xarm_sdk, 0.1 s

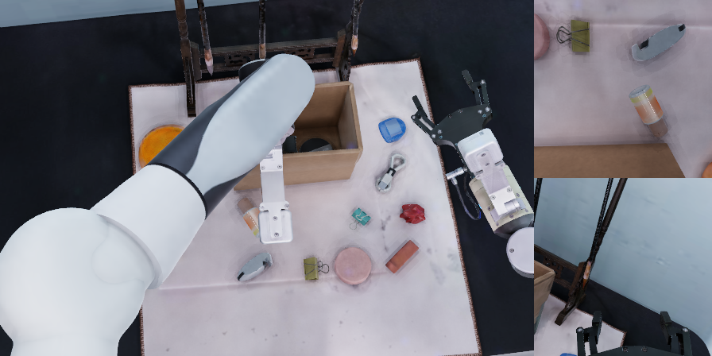R 604 -225 147, 95 31 -3, 30 -88 38, 69. L 553 32 50, 10 0 -99, -6 100 -1, 18. Camera 170 48 999, 35 -1 -94, -4 -100 0
right.set_servo_cartesian([604.0, -224.6, 146.9, 94.2, -67.4, 104.1])
right.set_gripper_position(850)
left.set_servo_cartesian([553.3, 32.4, 49.7, -179.5, 5.8, -176.5])
left.set_gripper_position(219)

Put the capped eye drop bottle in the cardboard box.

left.set_servo_cartesian([554.2, 32.4, 41.7, -179.4, 5.9, -176.5])
left.set_gripper_position(0)
